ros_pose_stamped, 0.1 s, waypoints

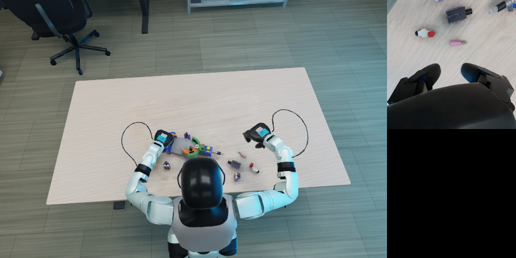R 299 -246 174, 0 1 -100, 70 72 0, 29, tips -11 63 126, -11 100 124, -47 42 56. L 345 159 82, 0 1 -100, 77 -64 -1, 28, tips 11 62 126, 12 98 130, 46 40 54. Camera -112 27 1105, 47 -1 -88, -5 -100 -2
right_pose: {position: {x: 0.2990, y: -0.2460, z: 0.1743}, orientation: {x: -0.375, y: -0.927, z: -0.003, w: 0.002}}
right_gripper: {position: 0.0290}
right_thumb: {thumb_x: -0.0114, thumb_y: 0.0631, thumb_z: 0.1264}
right_index: {index_x: -0.0109, index_y: 0.0998, index_z: 0.1243}
right_middle: {middle_x: -0.0469, middle_y: 0.0424, middle_z: 0.0556}
left_pose: {position: {x: 0.3448, y: 0.1588, z: 0.0823}, orientation: {x: -0.907, y: -0.422, z: -0.002, w: 0.006}}
left_gripper: {position: 0.0277}
left_thumb: {thumb_x: 0.0107, thumb_y: 0.0617, thumb_z: 0.1264}
left_index: {index_x: 0.0115, index_y: 0.0976, index_z: 0.1297}
left_middle: {middle_x: 0.0458, middle_y: 0.0396, middle_z: 0.0542}

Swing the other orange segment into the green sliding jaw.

right_pose: {position: {x: 0.2989, y: -0.2469, z: 0.1743}, orientation: {x: -0.376, y: -0.927, z: -0.003, w: 0.002}}
right_gripper: {position: 0.0343}
right_thumb: {thumb_x: -0.0112, thumb_y: 0.0642, thumb_z: 0.1262}
right_index: {index_x: -0.0109, index_y: 0.0997, index_z: 0.1243}
right_middle: {middle_x: -0.0469, middle_y: 0.0424, middle_z: 0.0555}
left_pose: {position: {x: 0.3496, y: 0.1677, z: 0.0787}, orientation: {x: -0.905, y: -0.425, z: -0.003, w: 0.001}}
left_gripper: {position: 0.0360}
left_index: {index_x: 0.0113, index_y: 0.0967, index_z: 0.1294}
